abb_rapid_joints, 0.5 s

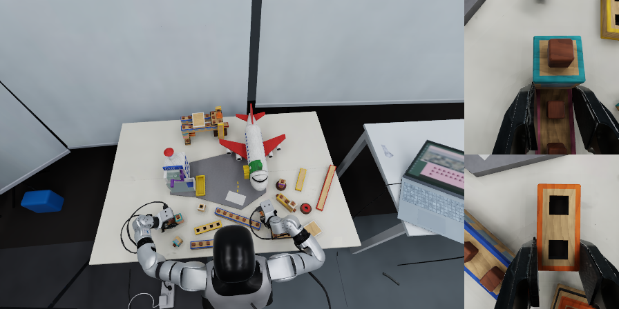R joints -19 -52 10 -29 99 67 -51, 250 -155 32, 50 15 -85, 29 -96 0, 32. L joints -33 65 -24 47 -24 -18 -79, 270 264 27, 20 -66 -73, -95 -31 2, 31. Camera -83 6 1153, 52 -3 -85, -9 -100 -2
T_ROB_R: MoveAbsJ [-19.3,-52.3,9.5,-29.0,98.7,66.8,-50.5], vmax, fine, tool0;
T_ROB_R: g_MoveTo 31.7;
T_ROB_L: MoveAbsJ [-32.9,64.7,-23.8,47.1,-24.2,-17.7,-78.9], vmax, fine, tool0;
T_ROB_L: g_MoveTo 31.1;

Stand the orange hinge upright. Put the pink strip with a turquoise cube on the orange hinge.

T_ROB_R: MoveAbsJ [-6.5,-65.0,-15.0,-30.2,99.5,69.1,-20.6], vmax, fine, tool0;
T_ROB_R: g_MoveTo 18.7;
T_ROB_L: MoveAbsJ [-24.9,71.8,-21.5,24.3,-22.2,-23.1,-68.6], vmax, fine, tool0;
T_ROB_L: g_MoveTo 18.2;
